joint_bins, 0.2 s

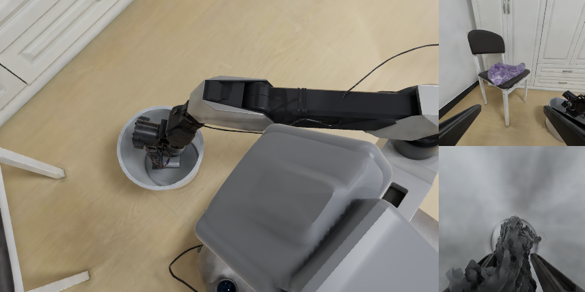R joints 32 168 -125 15 -10 -9, 415 -36 166, 20 14 -97, 60 -80 1, 49. L joints 1 2 -1 0 3 -1, 144 342 577, 92 5 -38, 5 -100 -1, 89. Camera 181 37 1117, 13 -18 -97, -80 -60 0

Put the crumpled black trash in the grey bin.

128 128 128 127 127 128 23 128 128 128 128 128 128 255
